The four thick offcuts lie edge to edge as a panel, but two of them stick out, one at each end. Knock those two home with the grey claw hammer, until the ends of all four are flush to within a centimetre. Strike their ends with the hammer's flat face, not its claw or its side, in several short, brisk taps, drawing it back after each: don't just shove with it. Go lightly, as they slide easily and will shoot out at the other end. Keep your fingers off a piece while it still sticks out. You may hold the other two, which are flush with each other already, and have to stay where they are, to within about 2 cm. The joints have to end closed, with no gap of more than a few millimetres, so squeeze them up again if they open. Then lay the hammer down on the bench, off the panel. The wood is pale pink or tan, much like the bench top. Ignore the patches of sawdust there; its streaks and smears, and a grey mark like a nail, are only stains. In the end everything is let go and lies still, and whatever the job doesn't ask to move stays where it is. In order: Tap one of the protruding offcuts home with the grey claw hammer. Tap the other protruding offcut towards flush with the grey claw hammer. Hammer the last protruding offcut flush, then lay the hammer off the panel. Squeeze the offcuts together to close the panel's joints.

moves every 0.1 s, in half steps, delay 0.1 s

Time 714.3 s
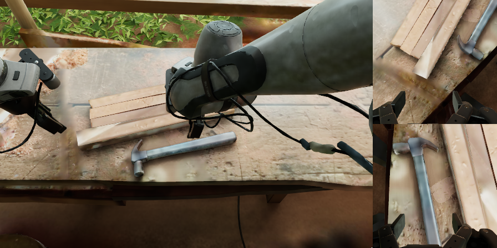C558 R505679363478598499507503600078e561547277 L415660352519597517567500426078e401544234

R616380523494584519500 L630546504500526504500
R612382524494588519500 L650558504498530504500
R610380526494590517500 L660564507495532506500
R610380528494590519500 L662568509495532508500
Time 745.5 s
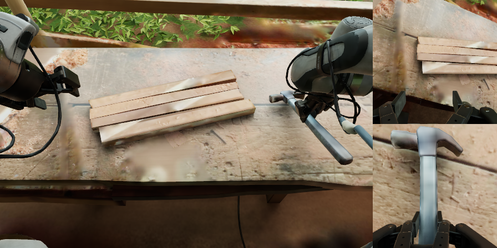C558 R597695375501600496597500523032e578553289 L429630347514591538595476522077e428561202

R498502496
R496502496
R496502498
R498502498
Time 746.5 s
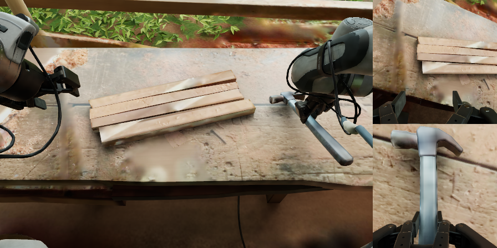C558 R593696374501600496597500523032e576552288 L429630347514591538595476522077e428561202

R418520481
R575510516
R645500532
R647500532
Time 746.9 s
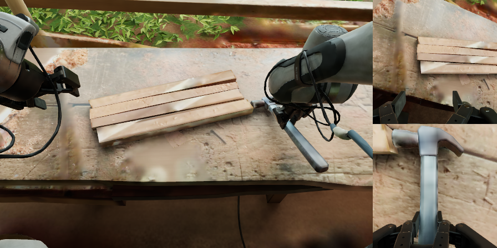C558 R592696373501600497597500522032e576552288 L429630347514591538595476522077e428561202

R582508523
R516514518
R486516517498494502490
R484514516498494502490
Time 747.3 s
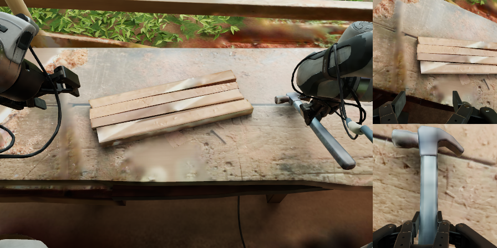C558 R599696374501600497598500522032e579553289 L429630347514591538595476522077e428561202

R493512513
R503508508
R510504505
R510500501
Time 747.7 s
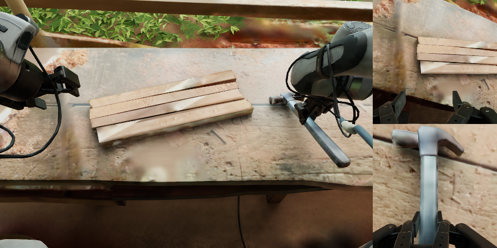C558 R598698376500600497597500524032e579554290 L429630347514591538595476522077e428561202

R508498497
R504496496
R502496496
R498496496
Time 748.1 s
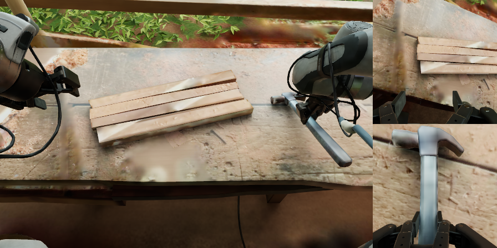C558 R599698376501600497597500523032e579554291 L429630347514591538595476522077e428561202

R498496496
R498496496
R498496496
R498496496
R498496496
R498496496
R498498496
R498498496
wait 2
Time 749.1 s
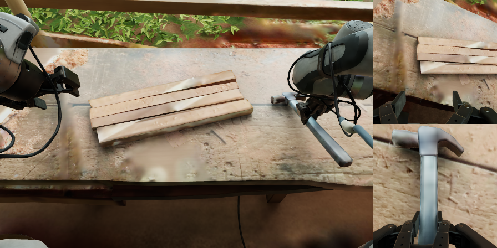C558 R599698375501600497597500523032e579554290 L429630347514591538595476522077e428561202

hold
hold
hold
hold
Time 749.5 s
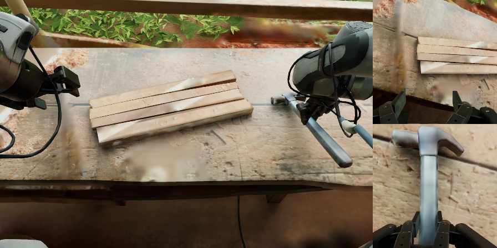C558 R599698375500600497597500523032e577553290 L429630347514591538595476522077e428561202

hold
R380498477
R262496450
R382496479
R555494516
R644494530504504498490
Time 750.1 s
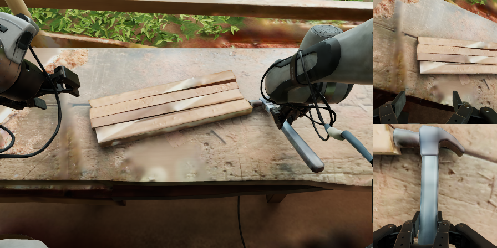C558 R576697371500600496596501526032e574552288 L429630347514591538595476522077e428561202

R656500529502506496490
R593508518
R524514517
R490516517
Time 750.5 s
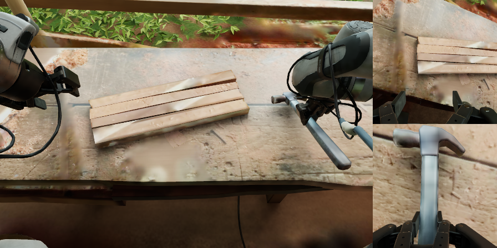C558 R597696373501600498597500523032e577552288 L429630347514591538595476522077e428561202

R488514517
R499512514
R507508509
R512504505
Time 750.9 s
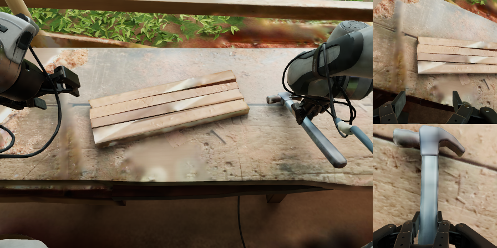C558 R595697375500600497597500525032e577553290 L429630347514591538595476522077e428561202

R512500501
R510498497
R509496495
R505496494
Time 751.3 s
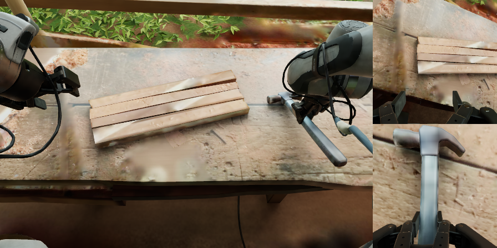C558 R596698376501600496597500524032e578554291 L429630347514591538595476522077e428561202

R502496496
R498496496
R498496496
R498496498
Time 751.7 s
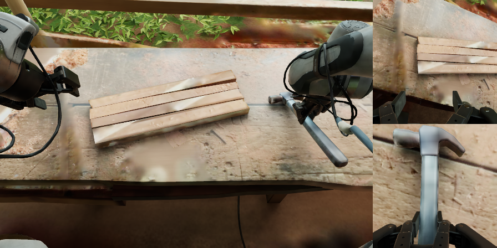C558 R596697375501600497597500524032e578554290 L429630347514591538595476522077e428561202

R498496498
R498498498
R498498498
R498498496
R498498496
R498498496
R498498496
R498500496
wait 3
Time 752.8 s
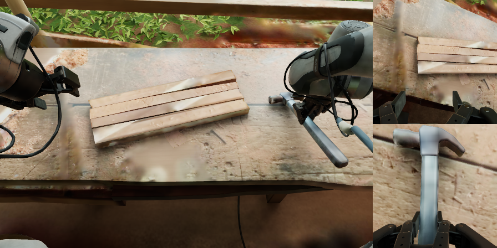C558 R596697375501600496597500524032e577553290 L429630347514591538595476522077e428561202

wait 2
R386498478
R274494454
R393494481
R562494519
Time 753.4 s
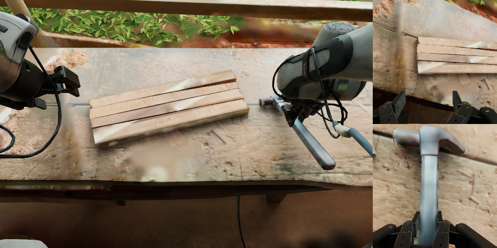C558 R576697371501600495597500525032e576552288 L429630347514591538595476523077e428561202

R645494532
R654500531
R588510520
R518516516
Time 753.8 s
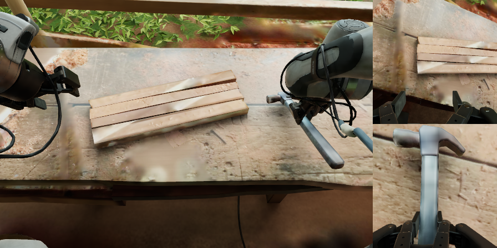C558 R597695373502600497598498521032e576552288 L429630347514591538595476523077e428561202

R484516518498494504490
R482514518498494504490
R495508513
R505502507
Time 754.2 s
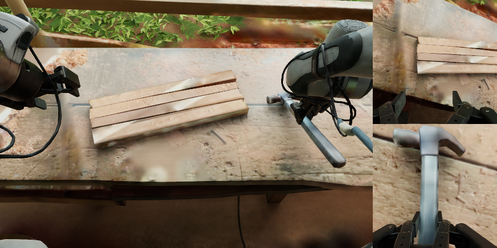C558 R593697375501600496597500524032e577553289 L429630347514591538595476523077e428561202

R512498501
R512496497
R509496495
R505496494
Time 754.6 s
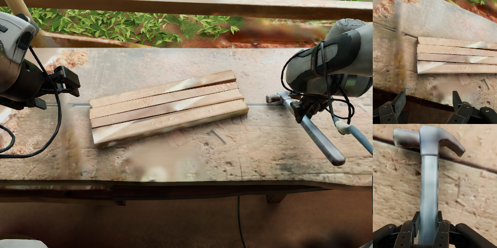C558 R595697376501600496597500524032e577554290 L429630347514591538595476523077e428561202

R501498494
R498498496
R498498496
R498498496
R498498496
R498498496
R498498496
R498498496
R498498496
R498496498
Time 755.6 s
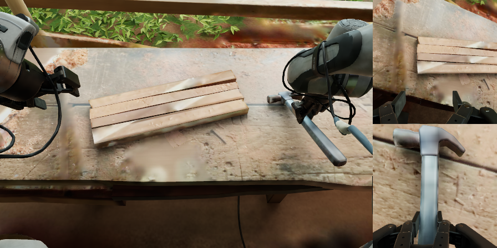C558 R595697375501600496597500524032e577554290 L429630347514591538595476523077e428561202

R498496498
hold
hold
hold
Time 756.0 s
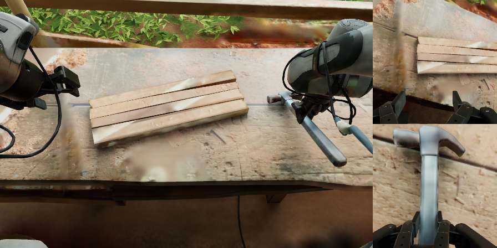C558 R595696375501600496597500524032e577553290 L429630347514591538595476523077e428560202

hold
hold
R502508514512500501490 L516514524498500498495
R505516527522500504490 L531528548496500498495
R508524541535500508490 L557552589490502497486
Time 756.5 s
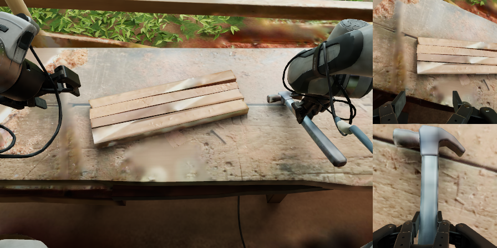C558 R595697377500600500597500524032e578553290 L430631349514591539594476523072e428557206

R513532548541502508490 L578572619484504496491
R513544544535502508490 L591586645481504494482
R512556536528500505490 L600594660477504491491
R507560527518500502490 L601598668477504491483
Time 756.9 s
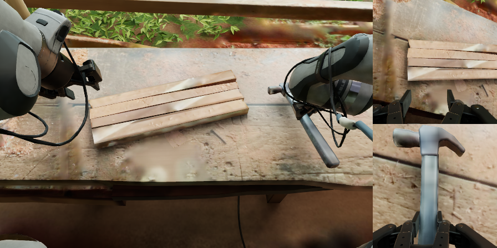C558 R596701382495598519597501523032e582555291 L444642366515593533595477522053e426546232

R504558521510500501490 L594598671477504491491
R500548518506500501490 L588596674479504492484
R498538518 L584594676481504492491
R500526520 L582592676483504492484
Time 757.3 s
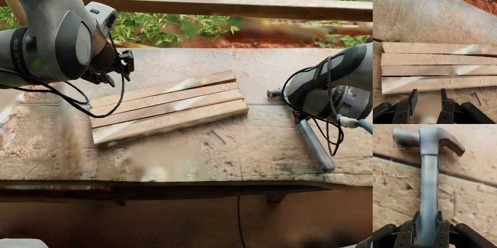C558 R596707381494598520597501524032e584558294 L458654384517595524595477522035e424542263

R502516522 L582592676483502492491
R504512523 L582592676483502492484
R504510523 L582592674483502494491
R504510523 L582592670480504496484
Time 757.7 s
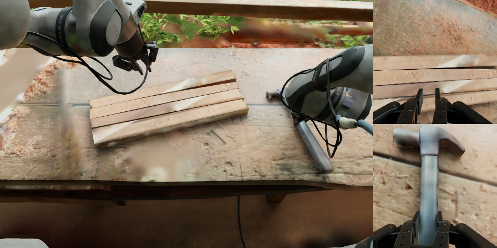C558 R596708382494598520597501524032e585559295 L472667406521596517594475522016e421552295

R504512521 L578592671480504498491
R502512518 L567602660482502498485
R501510512 L558612649484502500492
R501508508 L534620610488502501494
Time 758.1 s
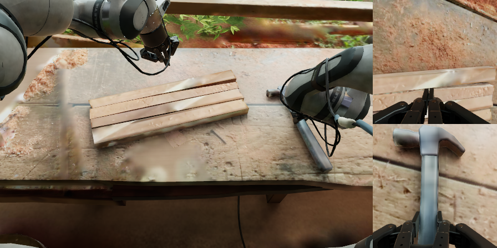C558 R597709384494597522597501523032e585560296 L488684427525597507594474523000e425573319

R500502504 L514622576494502503500
L493598546
L481570528
R498500496 L475528527
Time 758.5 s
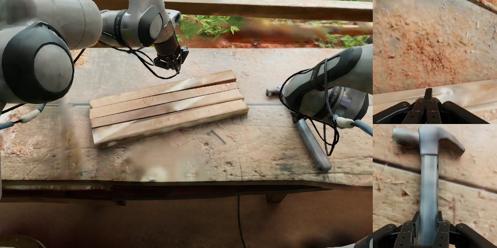C558 R597709385494597522597501523032e585560297 L492701431526597503594474523000e429587328

R498500496 L471502527504500504500
R498500496 L471488527506500505500
R498500496 L469488523503500506500
R498500496 L470490521503502506500
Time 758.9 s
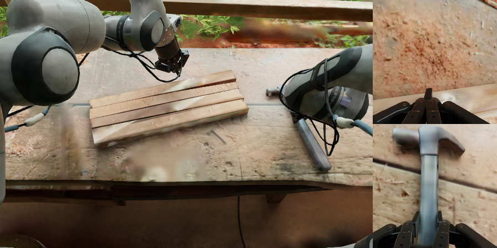C558 R597709385494597522597501523032e585560297 L492701432526596504594474524000e429590329

R498500496 L470492517503502506500
R498500496 L474494513
R498500496 L481496506
R498500496 L490498499
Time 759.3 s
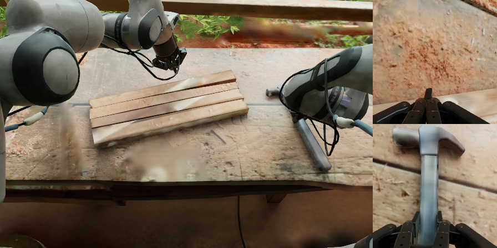C558 R597709385494597522597501523032e585560297 L489700434524597506594475524000e429590329

R498500496 L496498496
R498500496 L498498496
R498500496 L500498496
R498500496
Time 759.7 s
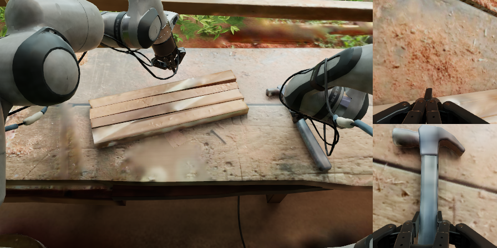C558 R597709385494597522597501523032e585560297 L488700434523597505594476523000e429590329

R498500496
R498500496
R498500496
R498500496500500500540 L500506496
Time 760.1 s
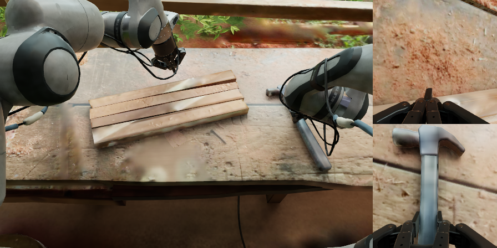C558 R597709385494597522597501523032e585560297 L488700434523597505594476522000e429590329

R498500496500500500540 L501514494
R501462488500500500540 L503526492
R504426478500500500539 L505536490
R475392467496500502523 L507544491
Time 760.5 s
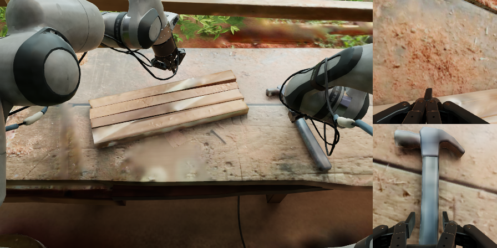C558 R597706385495597523597500524057e584557293 L488702433523597505595477522000e429590329

R445370454491500505515 L509548493
R387400452487500511493 L510544497
R340438453484502514487 L510538499
R309478457482502518477 L508528503
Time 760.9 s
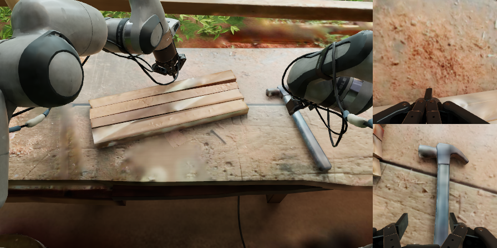C558 R580688379489598519596505526060e577549282 L489707431522597503595478522000e430592330

R301502463480504518487 L508520505
R306510469480504518476 L506514505
R312508474480506518484 L505510507
R313506478480506518475 L506510505
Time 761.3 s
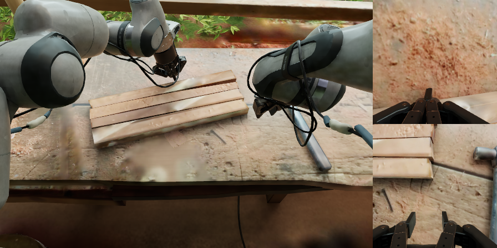C558 R553688374481598512595515527041e570547279 L489708431522597503595478522000e430592330

R313504482480506520482 L506510505
R310502488480504520477 L506510503
R308506493480504520486 L504508500
R318542505480504518479 L502506500
